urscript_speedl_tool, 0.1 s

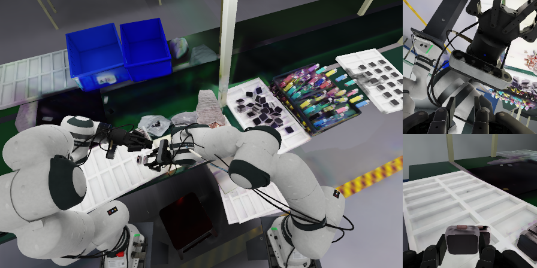R -315 1054 468, -92 39 5, 6 1 100, 47. L -254 856 461, 91 40 -7, -10 38 92, 30. Camera 1147, -2 86 51, 100 2 0

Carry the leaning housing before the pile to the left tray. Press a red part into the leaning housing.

speedl(in_tool([-0.014, 0.001, 0.027, 0.00, 0.00, 0.00]), a=5) # right
rq_move(233) # right
speedl(in_tool([-0.002, -0.020, -0.018, -0.01, 0.05, -0.02]), a=5) # left
rq_move(168) # left
